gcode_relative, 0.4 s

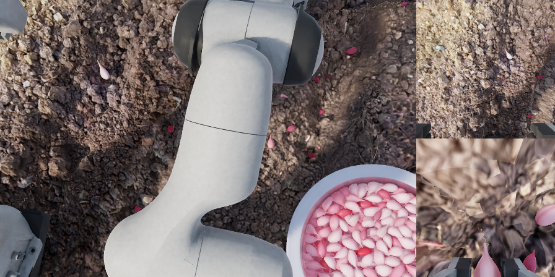R 636 -291 -31, 1 1 -100, 53 -85 0, 24. L 326 205 419, -2 0 -100, -1 -100 0, 78. Camera -9 -225 1161, 26 3 -96, 13 -99 0

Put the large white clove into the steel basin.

T1 G91 G1 X-0.3 Y0.3 Z37.1 A0.0 B0.1 C0.0 S19.9
